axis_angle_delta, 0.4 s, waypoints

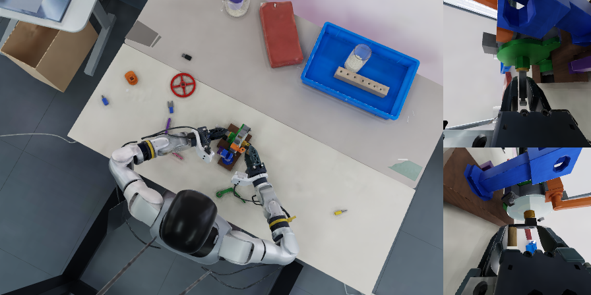R 302 -61 60, 72 67 -18, 30 -7 95, 48. L 324 38 77, 62 -74 -27, -32 7 -94, 12. Camera 49 -72 1468, 16 7 -98, 40 -91 0

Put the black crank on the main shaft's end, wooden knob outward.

right position: -0.1 0.8 0.2; rotation: 0.44 -0.49 0.75 0.8; gripper: 0.4
left position: 0.1 -0.1 0.2; rotation: -0.76 -0.63 0.17 1.0; gripper: 0.0
